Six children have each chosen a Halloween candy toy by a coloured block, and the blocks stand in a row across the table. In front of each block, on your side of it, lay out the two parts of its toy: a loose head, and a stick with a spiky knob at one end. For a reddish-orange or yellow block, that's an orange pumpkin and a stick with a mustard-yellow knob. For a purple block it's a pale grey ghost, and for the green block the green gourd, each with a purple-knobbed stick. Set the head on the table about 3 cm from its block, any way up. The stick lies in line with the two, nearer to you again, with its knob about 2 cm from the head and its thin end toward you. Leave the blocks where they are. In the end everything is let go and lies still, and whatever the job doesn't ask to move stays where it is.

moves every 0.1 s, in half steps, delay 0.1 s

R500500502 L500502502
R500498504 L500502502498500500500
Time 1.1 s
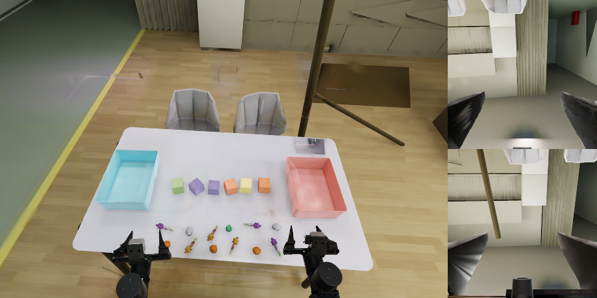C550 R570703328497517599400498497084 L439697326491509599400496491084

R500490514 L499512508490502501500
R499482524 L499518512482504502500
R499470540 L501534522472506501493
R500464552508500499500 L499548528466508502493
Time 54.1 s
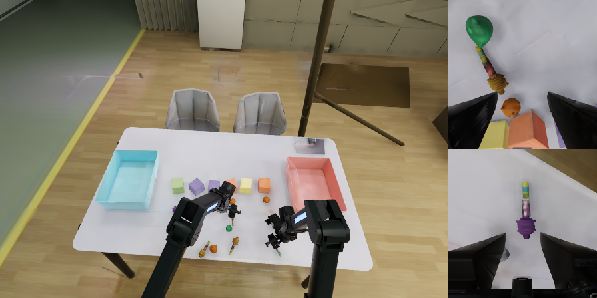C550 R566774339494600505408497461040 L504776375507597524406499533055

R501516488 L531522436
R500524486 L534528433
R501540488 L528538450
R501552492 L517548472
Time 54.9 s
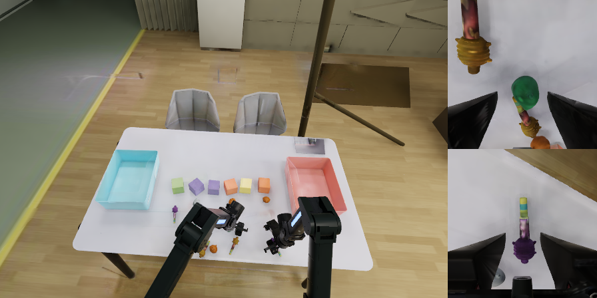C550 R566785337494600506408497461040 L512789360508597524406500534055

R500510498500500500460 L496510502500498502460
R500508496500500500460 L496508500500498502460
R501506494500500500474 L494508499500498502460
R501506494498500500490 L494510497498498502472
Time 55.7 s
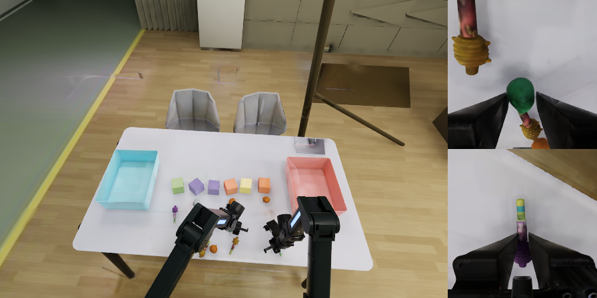C550 R566787337494600507408497460011 L512790360509597525406500534029

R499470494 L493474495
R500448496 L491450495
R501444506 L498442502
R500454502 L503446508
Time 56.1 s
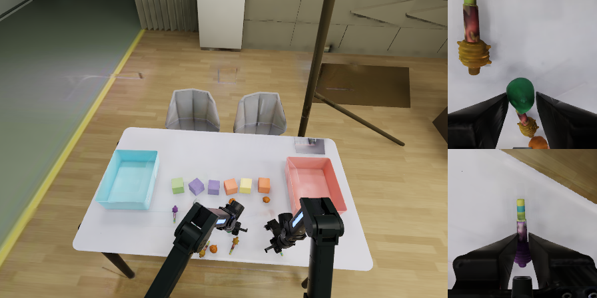C550 R566781337494600506408497460011 L511785359507597523406499533029

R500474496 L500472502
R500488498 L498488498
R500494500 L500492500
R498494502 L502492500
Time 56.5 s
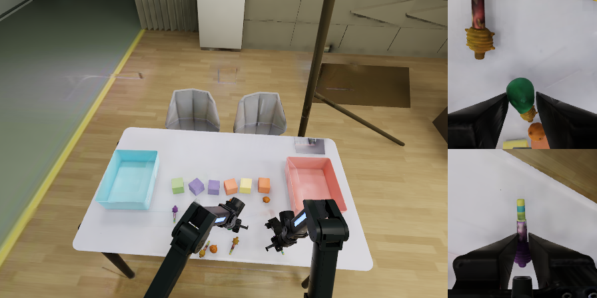C550 R566777336494600505408496460011 L511781360507597524406499533029

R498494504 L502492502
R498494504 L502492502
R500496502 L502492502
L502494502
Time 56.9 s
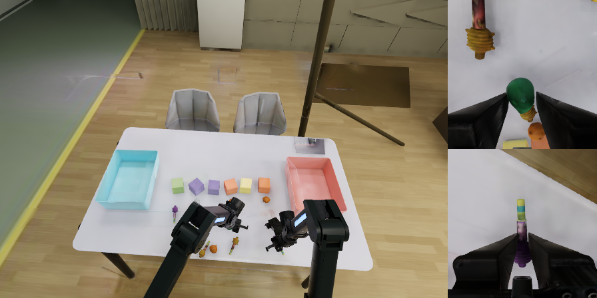C550 R566777336494600505408496460011 L511780360507597524406499533029

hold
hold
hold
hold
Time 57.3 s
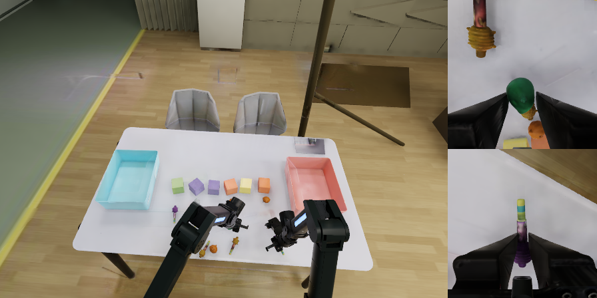C550 R566777336494600505408496461011 L511780360507597524406499533029

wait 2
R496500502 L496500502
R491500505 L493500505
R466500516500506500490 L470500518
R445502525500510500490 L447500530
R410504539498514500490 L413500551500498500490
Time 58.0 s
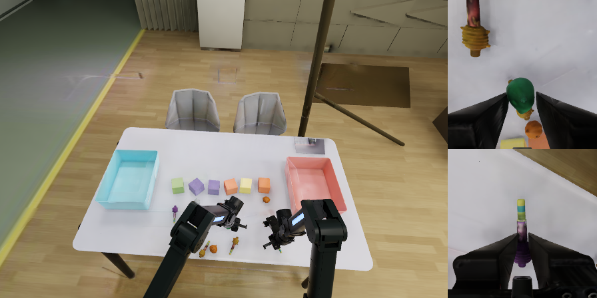C550 R562776339494600507408497462011 L508780361507597523405499533029

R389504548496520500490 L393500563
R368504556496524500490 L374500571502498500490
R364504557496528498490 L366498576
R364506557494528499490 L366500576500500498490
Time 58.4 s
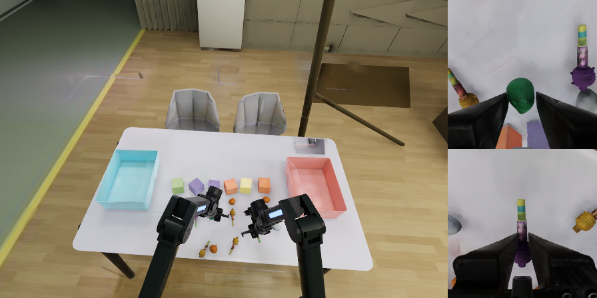C550 R538776351493599508404496471011 L486779374505597525404498529029

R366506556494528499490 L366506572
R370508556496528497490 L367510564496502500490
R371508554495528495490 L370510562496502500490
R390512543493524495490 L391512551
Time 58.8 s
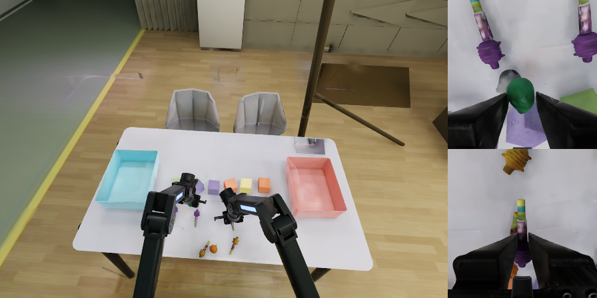C550 R513775363493599509401494484011 L463779388505596526404498526029

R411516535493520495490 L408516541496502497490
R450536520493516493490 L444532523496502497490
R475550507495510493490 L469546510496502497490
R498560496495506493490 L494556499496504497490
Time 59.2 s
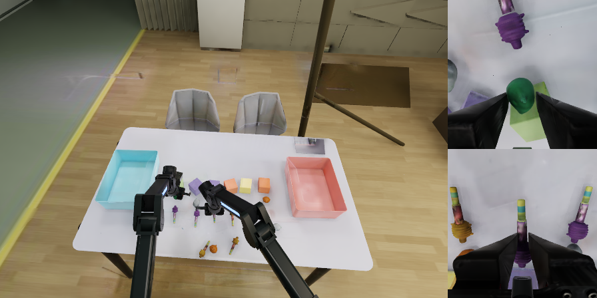C550 R491777373493599509400494496011 L443781399504596526403497524029

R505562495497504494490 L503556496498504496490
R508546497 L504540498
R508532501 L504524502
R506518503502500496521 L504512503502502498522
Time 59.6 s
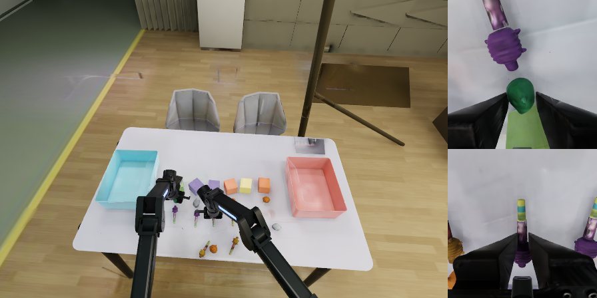C550 R490785372495600507400495498011 L442789398504597524403498525029

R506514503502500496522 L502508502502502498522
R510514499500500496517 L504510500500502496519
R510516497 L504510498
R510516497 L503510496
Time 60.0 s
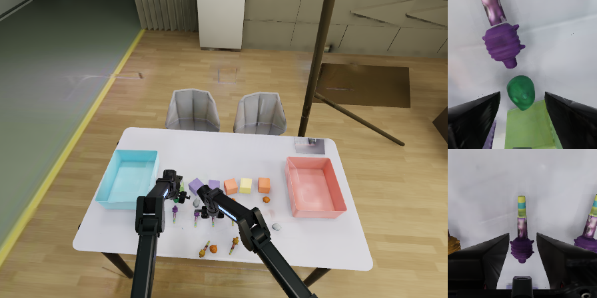C550 R490785373495600508400495498031 L442789399504597525403498525049

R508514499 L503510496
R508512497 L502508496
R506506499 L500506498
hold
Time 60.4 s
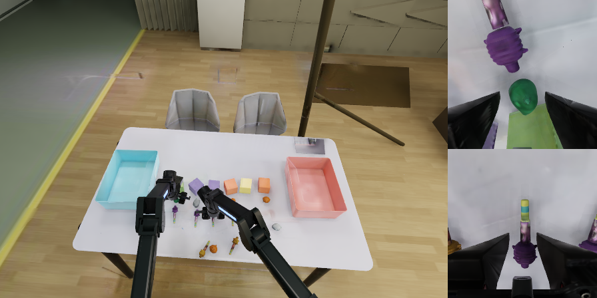C550 R491787372496600507400496498031 L443790399506597525403499526049

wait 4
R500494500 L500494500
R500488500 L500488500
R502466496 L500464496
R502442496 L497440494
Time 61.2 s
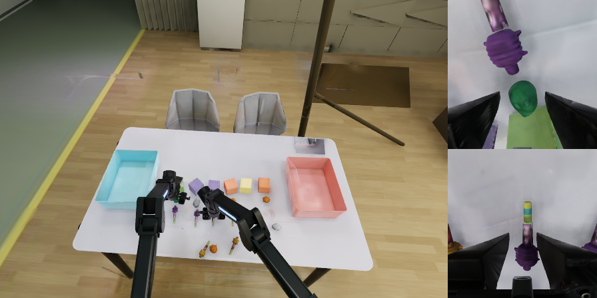C550 R492787371497600506400497498031 L443790398506597523403500526049

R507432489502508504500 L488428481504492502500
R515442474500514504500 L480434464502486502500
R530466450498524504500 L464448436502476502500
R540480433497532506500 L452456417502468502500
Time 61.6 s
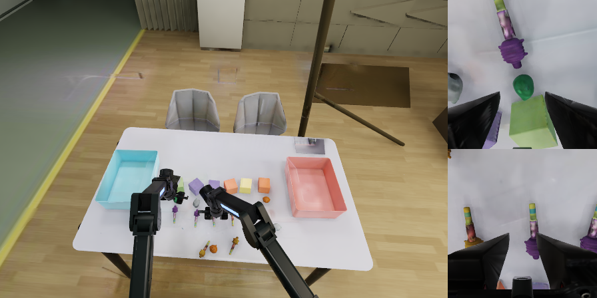C550 R496778366498600504400498503031 L441779391505597523402500522049

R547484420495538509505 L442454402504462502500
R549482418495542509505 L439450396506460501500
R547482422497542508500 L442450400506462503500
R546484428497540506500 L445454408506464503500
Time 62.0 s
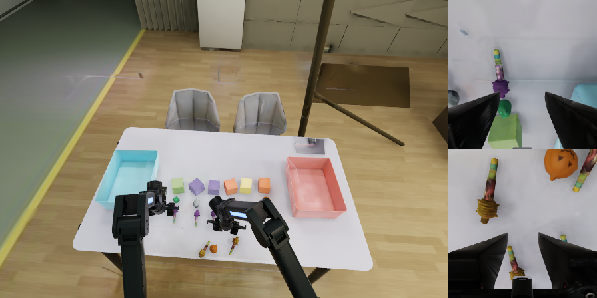C550 R507776349498600500403499525035 L431772370500598522400500499049

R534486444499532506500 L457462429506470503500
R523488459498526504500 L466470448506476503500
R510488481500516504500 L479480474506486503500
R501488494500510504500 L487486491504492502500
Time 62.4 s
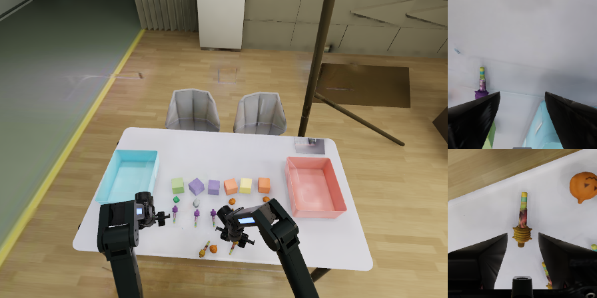C550 R514775338498600498409499541036 L425766356496597523402499483049

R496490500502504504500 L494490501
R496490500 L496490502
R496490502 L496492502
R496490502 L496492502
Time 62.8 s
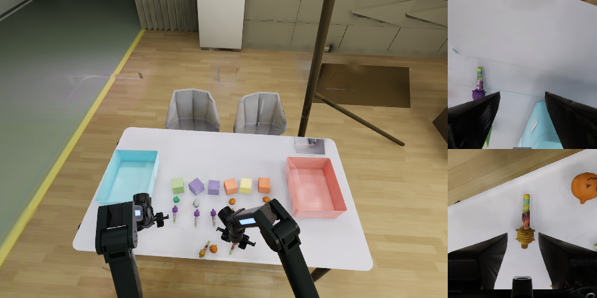C550 R514775337497600498410498543036 L424766355495597523402500481049

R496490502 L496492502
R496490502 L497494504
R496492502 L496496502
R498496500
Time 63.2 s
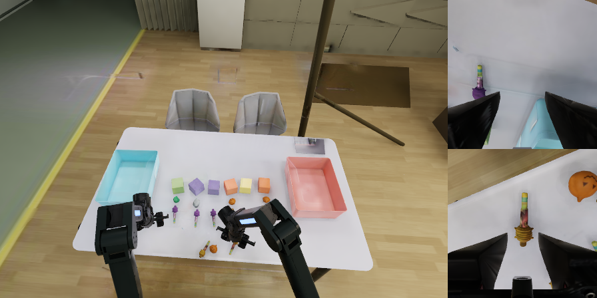C550 R514774338496600499410497543036 L424765355495597524402500480049

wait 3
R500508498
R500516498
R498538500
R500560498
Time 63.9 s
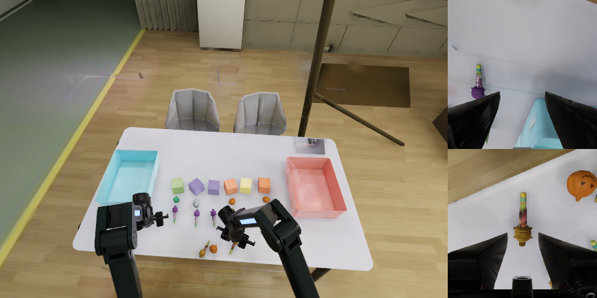C550 R513775338496600499410496544036 L423764355494597524402499480049

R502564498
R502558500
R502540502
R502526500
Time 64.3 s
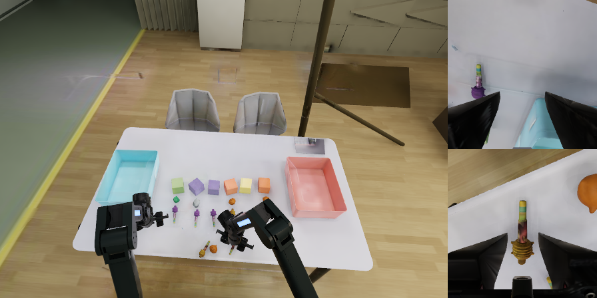C550 R513785338496600499410497544036 L423764355494597524402499480049

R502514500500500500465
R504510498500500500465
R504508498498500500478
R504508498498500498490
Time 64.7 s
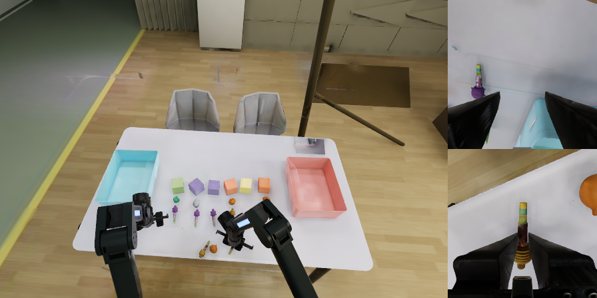C550 R513787338495600500410496544011 L423764355494597524402499480049

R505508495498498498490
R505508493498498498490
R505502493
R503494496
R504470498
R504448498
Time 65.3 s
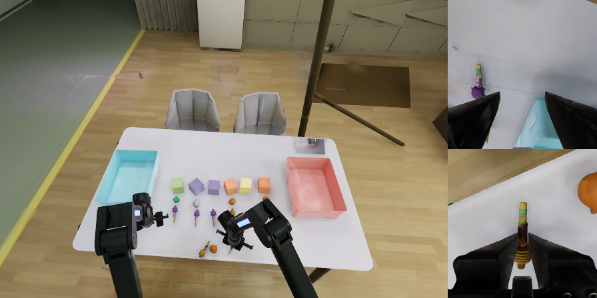C550 R513786338495600499410496544011 L423764355494597524402499480049

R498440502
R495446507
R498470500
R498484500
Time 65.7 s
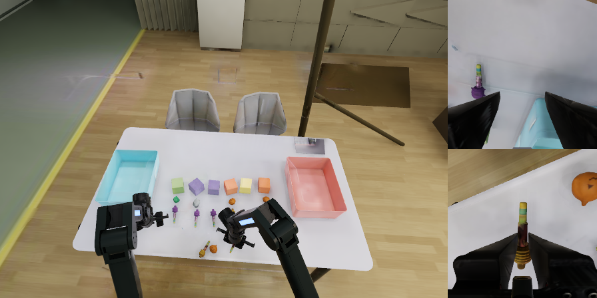C550 R514778338496600498410497544011 L423764355494597524402499480049

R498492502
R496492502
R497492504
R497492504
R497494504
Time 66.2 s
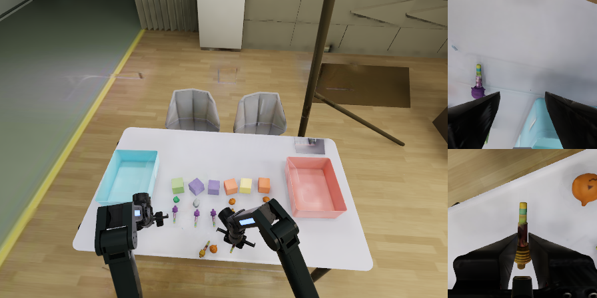C550 R514777337496600498410497544011 L423764355494597524402499480049

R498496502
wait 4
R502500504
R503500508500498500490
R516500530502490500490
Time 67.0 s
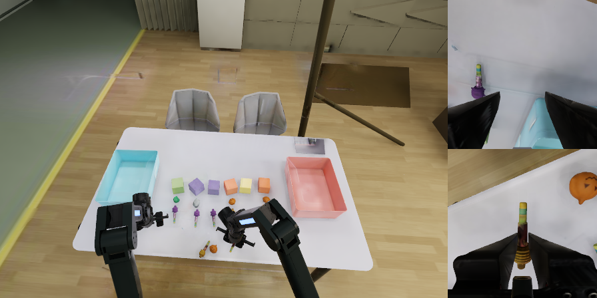C550 R513776338495600499410497544011 L423764355494597524402499480049

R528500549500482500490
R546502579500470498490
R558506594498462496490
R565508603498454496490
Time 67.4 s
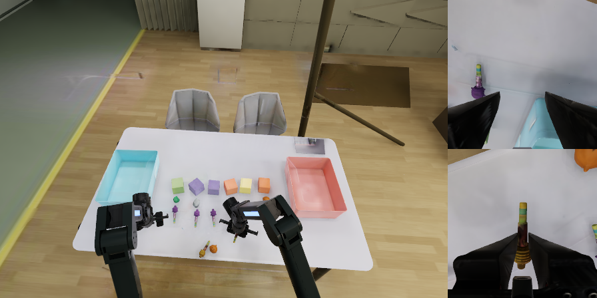C550 R517775348495600500407495536011 L423764355494597524402499480049

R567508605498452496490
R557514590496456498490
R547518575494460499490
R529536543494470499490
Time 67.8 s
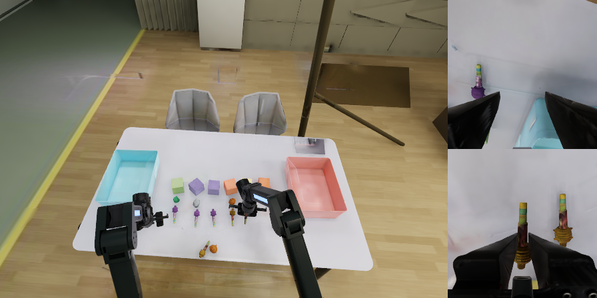C550 R530775370496600501401496513011 L423764355494597524402499480049

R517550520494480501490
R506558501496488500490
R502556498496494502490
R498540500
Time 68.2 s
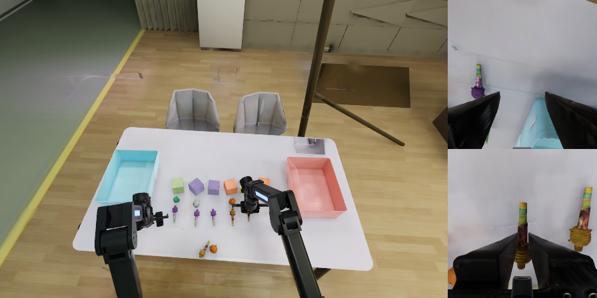C550 R535783376498600497400498500011 L423764355494597524402499480049

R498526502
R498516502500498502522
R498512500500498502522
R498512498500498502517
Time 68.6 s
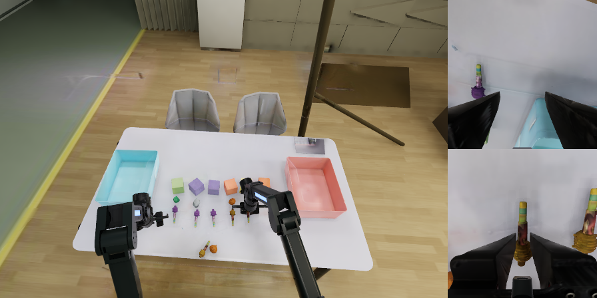C550 R535785377497600497400497499022 L423764355494597524402499480049

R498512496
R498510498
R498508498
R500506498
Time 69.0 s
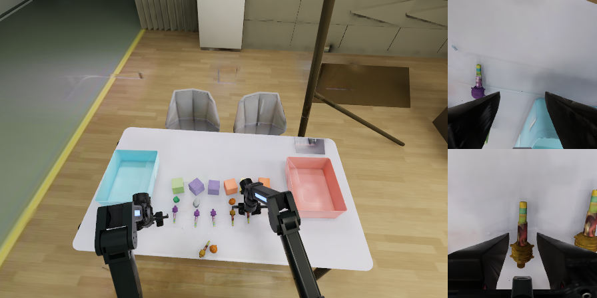C550 R535786376497600497400497499032 L423764355494597524402499480049

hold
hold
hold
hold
